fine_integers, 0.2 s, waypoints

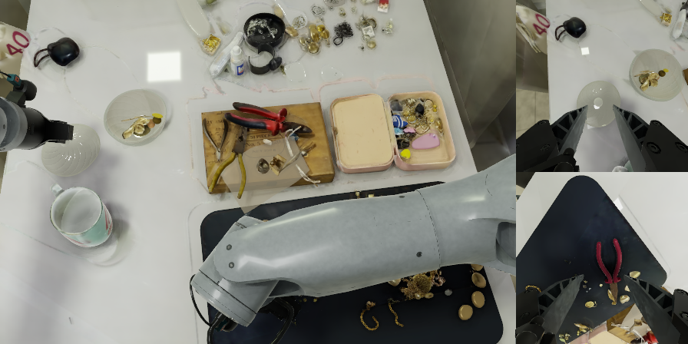R 265 -21 61, 14 -6 -99, 65 75 5, 61. L 564 321 58, 41 -9 -91, -19 -98 1, 39. Camera 99 -6 830, 43 -4 -90, -8 -100 0
26539,-2072,6135,10475,27931,-153,6114,56434,32117,5786,30026,-2784,6663,3854

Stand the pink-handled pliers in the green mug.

26350,-1248,6046,9715,28129,-351,6204,56455,32419,5892,30138,-2903,6650,4002
